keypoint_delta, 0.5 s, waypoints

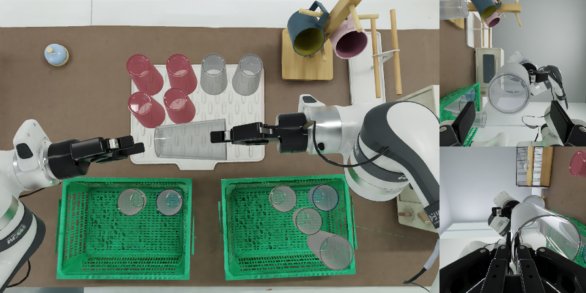R 4 543 77, -99 9 -5, 9 100 1, 6. L -151 576 67, 98 3 22, 3 -100 1, 87. Camera 879, 2 99 11, 100 -2 0

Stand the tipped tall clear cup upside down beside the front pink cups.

R492499508501501491499490491 L505505509497498498503489501
